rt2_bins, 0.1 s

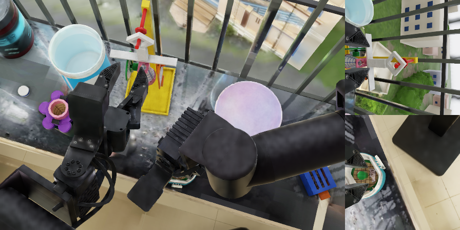R 307 -12 33, 0 0 -100, 78 63 0, 28. L 463 53 234, 81 -40 -43, -45 -90 0, 38. Camera 174 34 891, 28 -6 -96, -21 -98 0

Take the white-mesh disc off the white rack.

0 128 128 128 128 128 128 186 127 132 124 129 129 130 161
